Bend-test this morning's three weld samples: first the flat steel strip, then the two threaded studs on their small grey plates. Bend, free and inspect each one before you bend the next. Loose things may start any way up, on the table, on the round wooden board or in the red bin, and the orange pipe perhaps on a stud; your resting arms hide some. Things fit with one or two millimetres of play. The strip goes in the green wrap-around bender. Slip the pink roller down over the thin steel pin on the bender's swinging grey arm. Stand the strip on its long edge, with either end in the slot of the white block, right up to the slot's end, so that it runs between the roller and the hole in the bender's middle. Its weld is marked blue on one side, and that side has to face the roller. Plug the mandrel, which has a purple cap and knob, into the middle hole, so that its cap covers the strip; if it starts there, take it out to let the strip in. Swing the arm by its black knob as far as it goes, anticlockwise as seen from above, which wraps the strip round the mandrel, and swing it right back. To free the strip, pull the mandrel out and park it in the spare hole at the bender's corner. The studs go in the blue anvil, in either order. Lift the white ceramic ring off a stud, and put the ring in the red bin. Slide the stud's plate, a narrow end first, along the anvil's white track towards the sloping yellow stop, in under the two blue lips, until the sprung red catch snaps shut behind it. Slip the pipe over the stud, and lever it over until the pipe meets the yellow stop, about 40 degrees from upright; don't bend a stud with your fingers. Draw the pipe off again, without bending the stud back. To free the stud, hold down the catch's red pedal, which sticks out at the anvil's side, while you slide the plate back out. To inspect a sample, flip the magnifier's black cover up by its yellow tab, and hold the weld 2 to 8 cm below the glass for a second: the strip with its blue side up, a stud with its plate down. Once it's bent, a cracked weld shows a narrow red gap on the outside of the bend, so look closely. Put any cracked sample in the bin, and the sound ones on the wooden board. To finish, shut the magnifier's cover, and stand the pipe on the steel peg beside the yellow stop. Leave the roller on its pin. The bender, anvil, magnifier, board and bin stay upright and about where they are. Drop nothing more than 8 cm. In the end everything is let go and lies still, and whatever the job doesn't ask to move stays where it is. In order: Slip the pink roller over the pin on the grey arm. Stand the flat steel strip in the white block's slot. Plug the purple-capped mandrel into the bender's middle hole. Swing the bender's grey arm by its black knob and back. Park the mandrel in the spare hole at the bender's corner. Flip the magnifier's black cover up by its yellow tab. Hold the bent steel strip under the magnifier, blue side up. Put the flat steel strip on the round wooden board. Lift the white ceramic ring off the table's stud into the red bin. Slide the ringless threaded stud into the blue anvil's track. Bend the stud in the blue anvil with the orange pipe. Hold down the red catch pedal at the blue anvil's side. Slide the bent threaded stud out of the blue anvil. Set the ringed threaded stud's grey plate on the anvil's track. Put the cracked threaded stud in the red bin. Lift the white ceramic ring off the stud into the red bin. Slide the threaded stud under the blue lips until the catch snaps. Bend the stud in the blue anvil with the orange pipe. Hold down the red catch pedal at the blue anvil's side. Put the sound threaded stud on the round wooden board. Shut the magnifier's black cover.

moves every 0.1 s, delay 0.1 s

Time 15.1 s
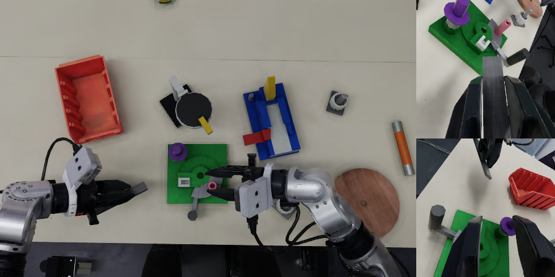C578 R498679267406535504488458590028e570675229 L472684266587548507539440430019e427652219

R491497493503496500500 L543488500473508490490
R495498496502498500500 L538492500473508491490
R497499498 L527496498477507493490
R498499498 L519497498482506493490
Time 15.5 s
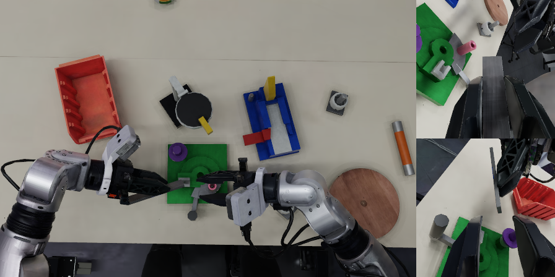C578 R496678265406535502485455588028e569675230 L487680266592537485524418448019e432655234

R498500499 L510499499488504496490
R498500499 L506498501493502497490
L502497502
L502496503
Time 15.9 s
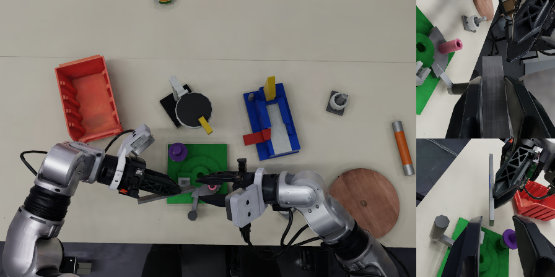C578 R496678265406535502485455588028e569675230 L489681265592531477520411459019e435656238

L502495503
L502494504e499494503
L502494504e499494503
L501495502
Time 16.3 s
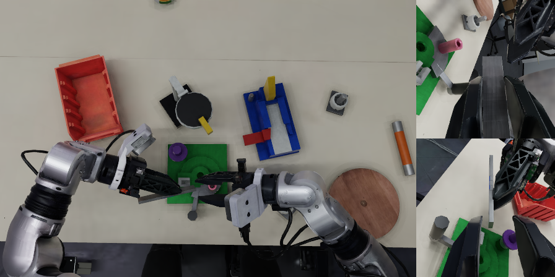C578 R496678265406535502485455588028e569675230 L490680266592531477520412458019e435655239

L500498501
L500498501
hold
hold
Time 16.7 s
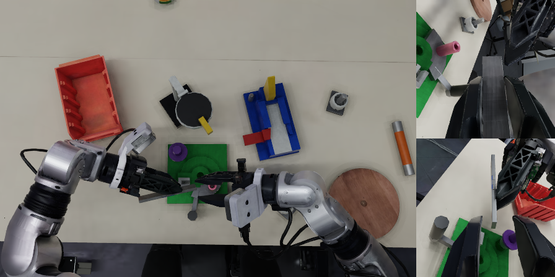C578 R496678265406535502485455588028e569675230 L490680266592531477519411458019e435655239

hold
hold
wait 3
R494504501504500501500
R490507501507500502500
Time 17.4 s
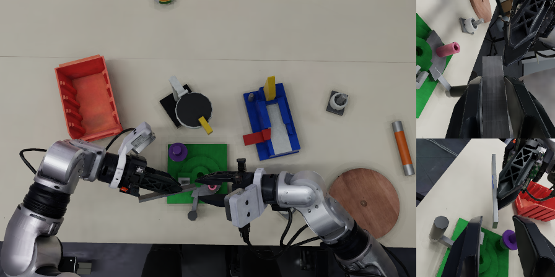C578 R495678265406535502485454588028e569675230 L490680266592531477519412457019e435655239

R490507501507499502500
R492506500503499501500
R492505499
R491504499
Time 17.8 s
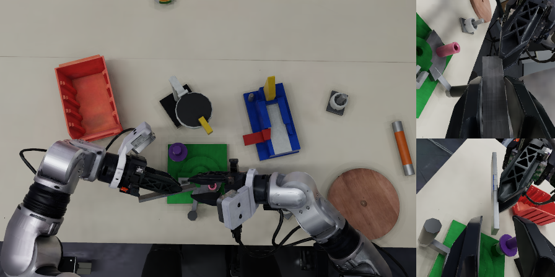C578 R492680266406533504486449585028e567677230 L490680266592531477519412457019e435655239

R491503499
R492503500
R494503500
R495503500
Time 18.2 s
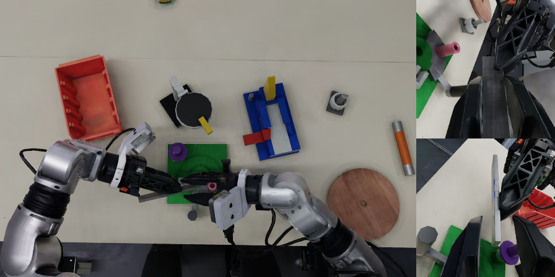C578 R489681266406533504485449585028e565677231 L490680266592531477519412457019e435655239

R496503500
R498502500500500500472
R499501500500500500472
R499500499500500500486
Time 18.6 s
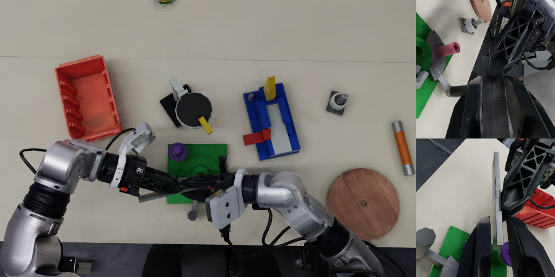C578 R488682266406534504485449585005e564677231 L490680266592531478519412457019e435655239

hold
hold
hold
hold
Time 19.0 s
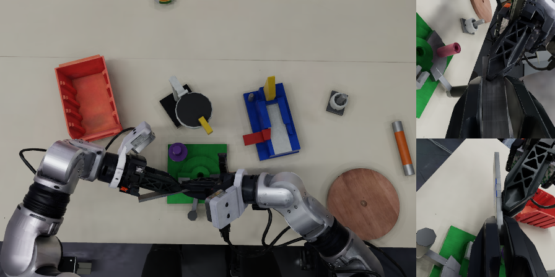C578 R488682266406534504485450585005e564677231 L490680266592531478519412457019e435654239

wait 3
L500500500500500500514
L500500500500500500514
L500501500501500500510
hold
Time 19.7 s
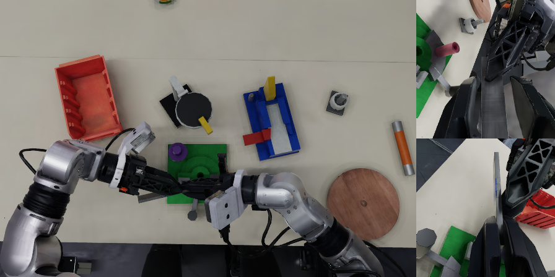C578 R488682266406534504485449585005e564677231 L490680266592531477519411457032e435655239

hold
hold
hold
L488491503
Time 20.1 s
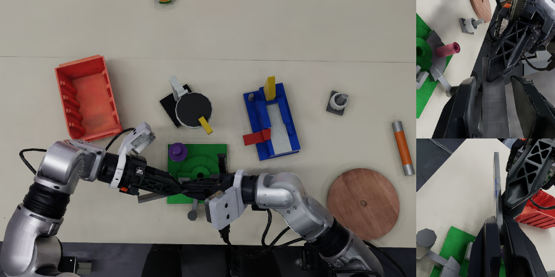C578 R488682265406534504485449585005e564677231 L490680266592531477519412457032e434653239

L477481506
R515501507491503497496 L473485509506495505500
R529502513482506494496 L477494508511489509500
R540509517475509492496 L482499507514488509500
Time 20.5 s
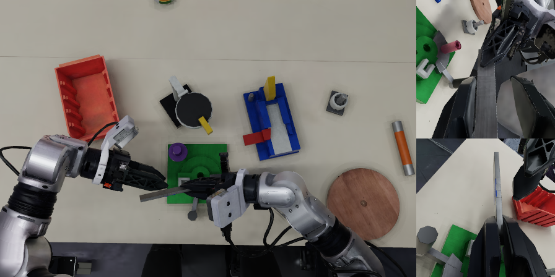C578 R492683267407537503486457589005e566676231 L481676268592537485526415454032e432649236

R542515518474509492496 L486497508515489507500
R536523516476509492496 L489497509513491505500
R530527513477508492496 L491497507511492504500e493490485
R520528507482507494496 L494496506508495503500e496490490
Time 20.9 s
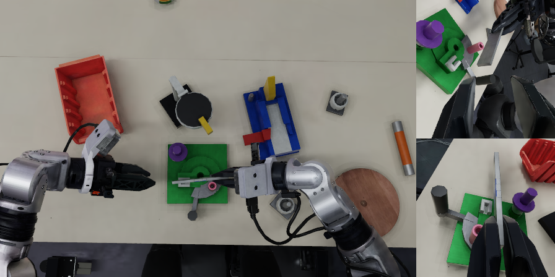C578 R505690271411546500493487599005e570674231 L477677270589545502539425446032e428647230

R514528504485506495496 L496497504505497501500
R508522501490504496496 L499498503503498500500
R504517499492502497496 L498499502
R502509499496501498496 L499499501
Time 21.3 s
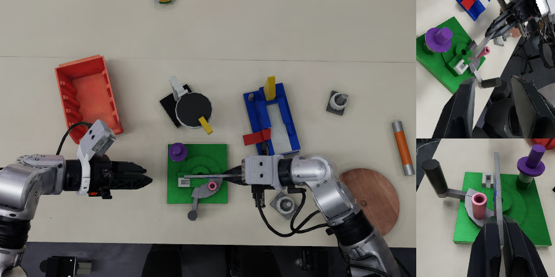C578 R508697272413549499499500600005e570674231 L476676271589546506541428444032e427646228

R502505500
R502502500
R502502500
R501502500
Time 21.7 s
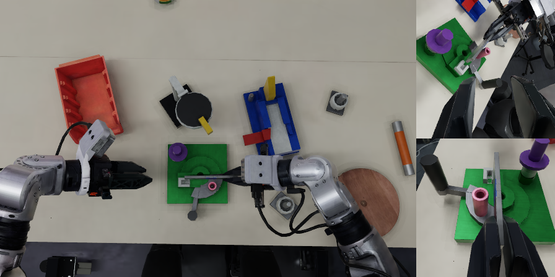C578 R508698272413550498499502600005e569674231 L476676271589546507541429444032e427646227

hold
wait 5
R500501499
R500502497
R500504496501500499496
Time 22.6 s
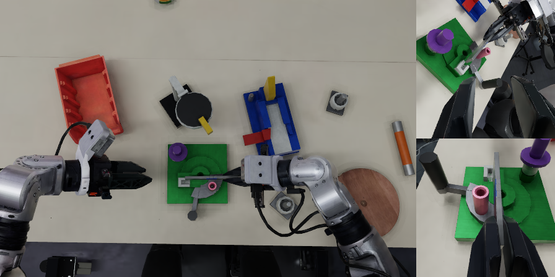C578 R509699272414550498499502600005e569674231 L476676271588546507541429444032e427645227

R499504495501500498496
R499505497
R499506498
R500508499
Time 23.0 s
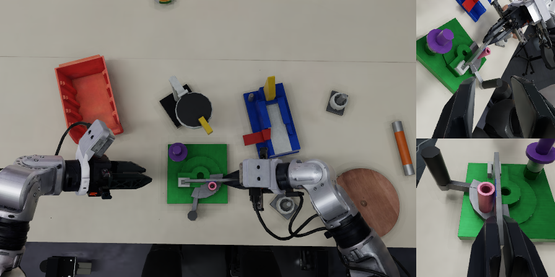C578 R509701271415552498499502600005e570675230 L476676271588546507541429444032e427645227

R499508499
R496505499
R494502499
R492501499
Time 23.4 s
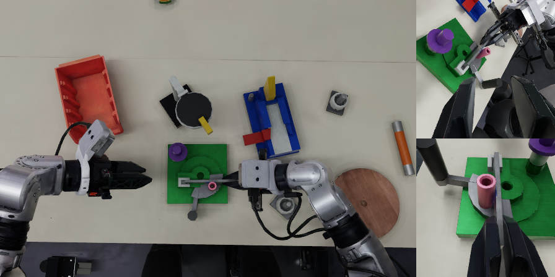C578 R508703271415552499499502600005e569675230 L476676271588546507541429444032e427645227

R492501499
R494500499
R497500499
R497499499
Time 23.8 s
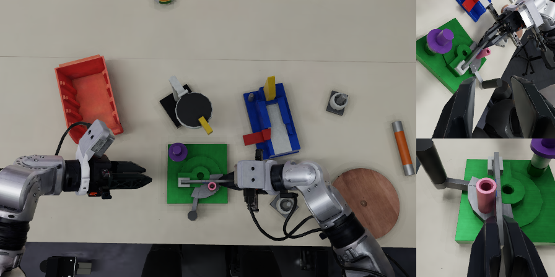C578 R507703271415552499500502600005e568676230 L476676271588546507541429444032e427645227

R497499499
R497499499
R497499499
R500500500
R500500500
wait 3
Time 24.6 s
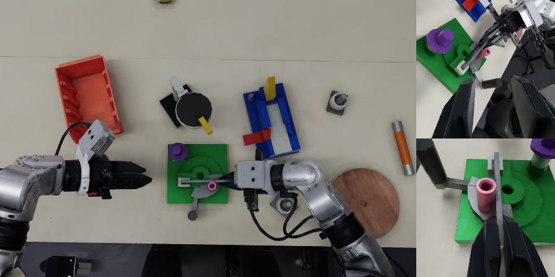C578 R507703271415552499499502600005e568676230 L476676271588546507541429444032e427646228

R499500500500500500514 L503505506508502506500
R499500500500500500510 L506511513516504512500
R506486500500500500506 L509515517522506516506
R515473501 L510515519524507517506
R512476501 L510516518524507517500
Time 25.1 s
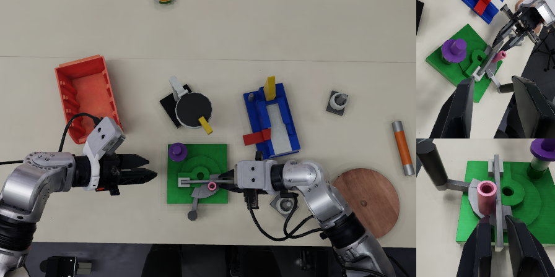C578 R508700270415553498499501600014e569675230 L478680276581557514548449428036e428647228

R505487501 L510516518524507518500
R502496500 L510515516523507516500
R502498501 L510514514522506515500
R502499501 L509512511518505512500
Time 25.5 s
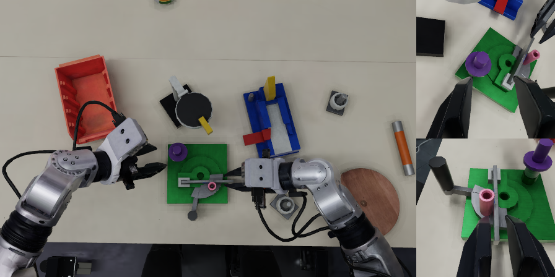C578 R509696270415552498499501600014e571674230 L481686282571566526549480415037e429650230

R502500501 L508511507514505511500
R502500501 L505508504510504508500
L505506502507503505500
L504502501504502502500
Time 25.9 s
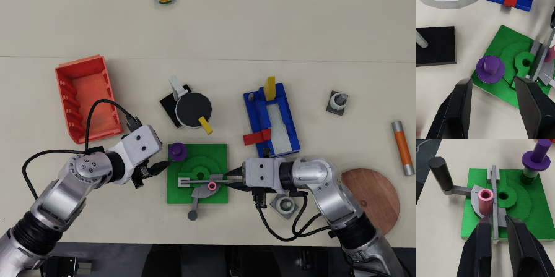C578 R509696271415552499499501600014e571674230 L482689284566568532547496412037e429652230

L503502500
L503501500
L503501500
L503501500
L502500500
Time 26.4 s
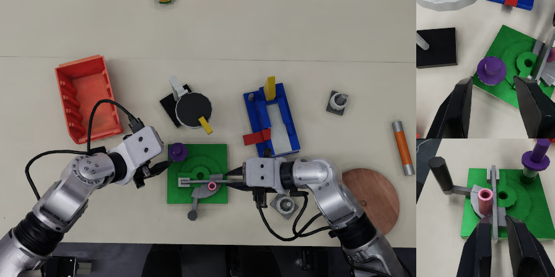C578 R509696271415552499499501600014e571673230 L483689284566569532547497412037e429652230

hold
hold
hold
hold
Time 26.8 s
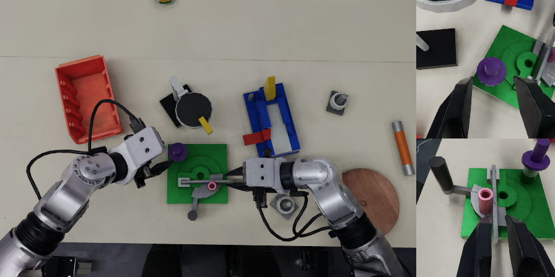C578 R510696271415552499500501600014e571673230 L483689284565569532546497411037e430653231

hold
L506508503501500500500
L511516506
L512519507
L508519507
L504514505
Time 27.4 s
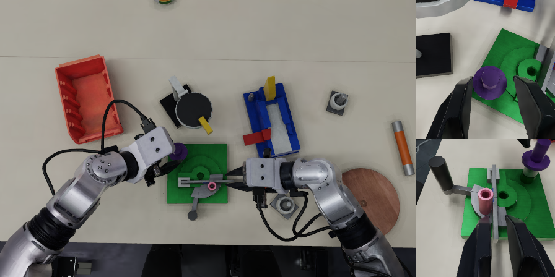C578 R510696271415552499500501600014e571673230 L488694285566568532545498411037e432656232

L502509503
L500505502501500501470
L500502501501500501470
L499501501500500500482
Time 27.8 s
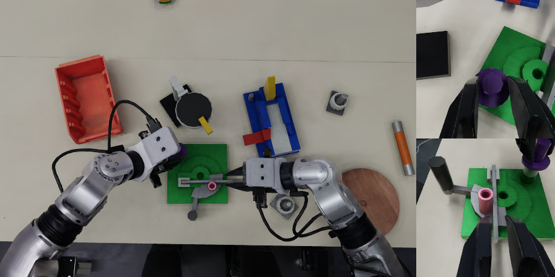C578 R510696271415552499500501600014e571673230 L488697286566568533545499411017e433658233

L499501500500500500490
L499501500500499500490
L499501500500499500490
L499485500
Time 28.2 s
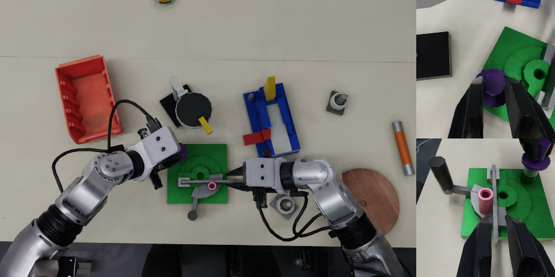C578 R510696271415552499500501600014e571673230 L488697286566568533545499411017e433657234

L499469500
L501471499
L502485498500501498490
L505496496500503497490
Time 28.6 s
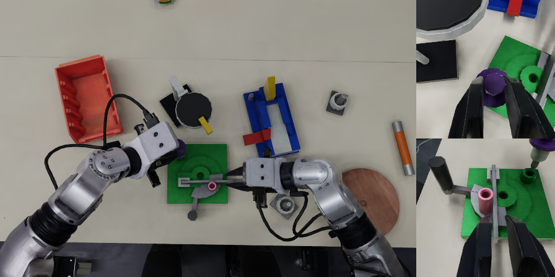C578 R510696271415552499500501600014e571673230 L488689286565568533546499411017e432655234

L505498496501504497490
L515500487501510498490
L525502477501517499490
L527503474500518500490
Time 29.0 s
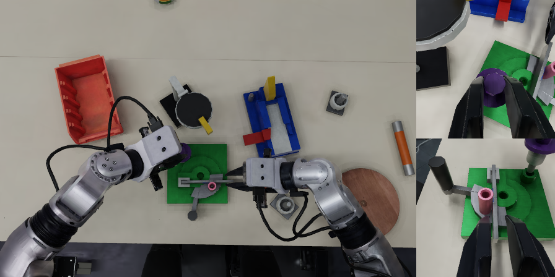C578 R510696271415552499500501600014e571673230 L493690282570566526536498407017e433655235

L524502477500516501490
L515501484500510502490
L509501489499506503490
L504501495499502503490
